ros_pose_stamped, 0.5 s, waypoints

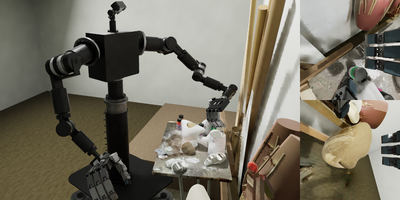R 524 -481 95, 62 16 -77, -17 98 7, 114, tips -112 -40 144, -161 -173 131, -137 -196 130, -110 -215 123. L 503 442 91, 20 27 -94, 61 -78 -9, 49, tips -112 61 134, -114 119 135, -88 136 134, -65 155 126. Base. Head 28 52. Camera 1299 -1174 895, -61 71 -34, 76 65 0
right_pose: {position: {x: 0.5238, y: -0.4807, z: 0.0951}, orientation: {x: -0.065, y: 0.938, z: 0.063, w: 0.335}}
right_gripper: {position: 0.1140}
right_thumb: {thumb_x: -0.1118, thumb_y: -0.0402, thumb_z: 0.1442}
right_index: {index_x: -0.1609, index_y: -0.1729, index_z: 0.1309}
right_middle: {middle_x: -0.1366, middle_y: -0.1961, middle_z: 0.1305}
right_ring: {ring_x: -0.1100, ring_y: -0.2152, ring_z: 0.1226}
left_pose: {position: {x: 0.5035, y: 0.4419, z: 0.0910}, orientation: {x: -0.934, y: -0.313, z: -0.143, w: 0.098}}
left_gripper: {position: 0.0487}
left_thumb: {thumb_x: -0.1120, thumb_y: 0.0607, thumb_z: 0.1343}
left_index: {index_x: -0.1135, index_y: 0.1190, index_z: 0.1347}
left_middle: {middle_x: -0.0880, middle_y: 0.1365, middle_z: 0.1335}
left_ring: {ring_x: -0.0646, ring_y: 0.1553, ring_z: 0.1261}
base: {forward: 0.0000, left: 0.0000, turn_left: 0.000}
head: {pan: 0.490, tilt: 0.906}

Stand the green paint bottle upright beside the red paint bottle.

right_pose: {position: {x: 0.5240, y: -0.4808, z: 0.0954}, orientation: {x: -0.065, y: 0.938, z: 0.063, w: 0.335}}
right_index: {index_x: -0.1608, index_y: -0.1728, index_z: 0.1310}
right_ring: {ring_x: -0.1102, ring_y: -0.2155, ring_z: 0.1225}
left_pose: {position: {x: 0.5043, y: 0.4397, z: 0.0810}, orientation: {x: -0.933, y: -0.317, z: -0.141, w: 0.099}}
left_gripper: {position: 0.0493}
left_index: {index_x: -0.1142, index_y: 0.1199, index_z: 0.1347}
left_middle: {middle_x: -0.0887, middle_y: 0.1375, middle_z: 0.1341}
left_ring: {ring_x: -0.0652, ring_y: 0.1564, ring_z: 0.1265}
head: {pan: 0.488, tilt: 0.906}
